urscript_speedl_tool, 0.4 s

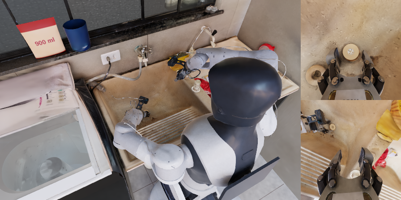R 183 934 930, -39 88 28, 57 -1 82, 53. L -34 1232 867, 29 69 66, 91 0 -40, 68. Camera 1261, 0 78 62, 100 0 0

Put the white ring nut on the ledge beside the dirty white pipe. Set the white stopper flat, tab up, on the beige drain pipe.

speedl(in_tool([-0.008, 0.066, -0.065, 0.02, -0.03, -0.03]), a=5) # right
rq_move(150) # right
speedl(in_tool([0.038, -0.035, -0.083, 0.29, -0.21, -0.32]), a=5) # left
rq_move(117) # left
